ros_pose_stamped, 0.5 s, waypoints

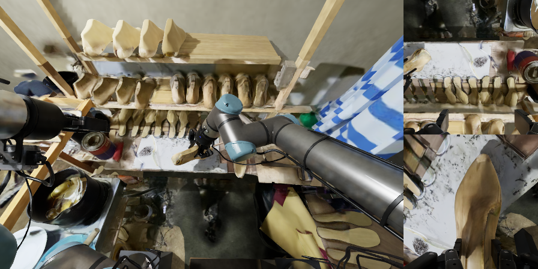R 455 106 156, -4 41 -91, -78 -59 -23, 44. L 373 362 430, 51 -1 -86, 1 100 -1, 88. Camera 138 48 752, 56 4 -82, 4 -100 -2
right_pose: {position: {x: 0.4546, y: 0.1062, z: 0.1557}, orientation: {x: -0.884, y: 0.417, z: 0.107, w: 0.182}}
right_gripper: {position: 0.0435}
left_pose: {position: {x: 0.3731, y: 0.3617, z: 0.4302}, orientation: {x: 0.005, y: 0.965, z: -0.006, w: 0.263}}
left_gripper: {position: 0.0876}

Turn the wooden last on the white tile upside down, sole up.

right_pose: {position: {x: 0.4605, y: 0.1002, z: 0.1943}, orientation: {x: -0.822, y: 0.467, z: 0.205, w: 0.252}}
right_gripper: {position: 0.0032}
